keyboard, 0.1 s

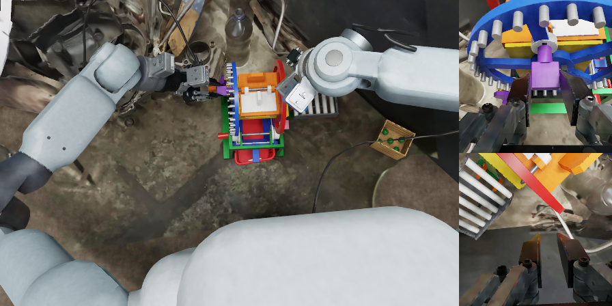R 160 828 400, -5 89 45, -78 -32 54, 17. L -24 913 371, 72 68 11, 6 9 -99, 26. Camera 1194, 0 98 22, 100 0 0

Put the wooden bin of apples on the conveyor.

L> z16
